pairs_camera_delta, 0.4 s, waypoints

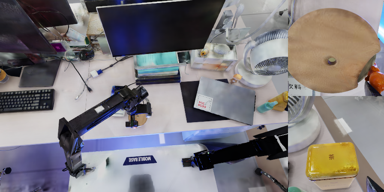R 769 38 759, 29 -53 80, 94 31 -13, 86. L -64 102 824, 0 41 91, 7 91 -41, 87. Camera 890, -2 -40 -91

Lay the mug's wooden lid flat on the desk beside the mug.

R: position x=+0 y=+0 z=+0 rotation rx=-0.1 ry=+0.0 rz=-0.1 grip=+1 | L: position x=+3 y=+7 z=+16 rotation rx=-0.3 ry=+0.1 rz=+0.3
